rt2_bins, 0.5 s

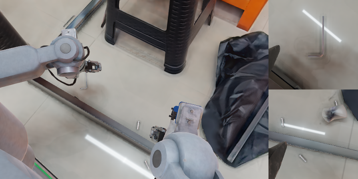R 319 -269 259, 40 16 -90, 37 -93 0, 87. L 366 151 79, 24 24 -94, 71 -70 0, 101. Camera 83 -309 951, 35 27 -89, 61 -79 0

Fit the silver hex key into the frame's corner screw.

0 98 126 78 129 127 193 121 130 130 128 128 128 129 10
